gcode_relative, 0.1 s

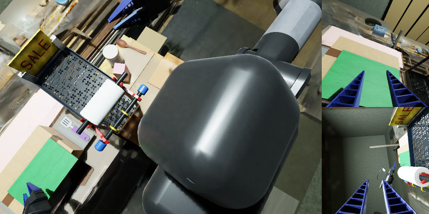R 360 -165 534, 51 85 -13, -10 -9 -99, 31. L 430 407 252, 89 -7 -44, 11 -93 36, 47. Camera 113 25 950, 10 -16 -98, -86 -51 0

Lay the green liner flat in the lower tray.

T1 G91 G1 X0.0 Y0.0 Z0.0 A0.0 B0.0 C0.0 S31.2
T2 G91 G1 X-16.3 Y-2.2 Z3.8 A-5.5 B-3.9 C3.5 S36.0
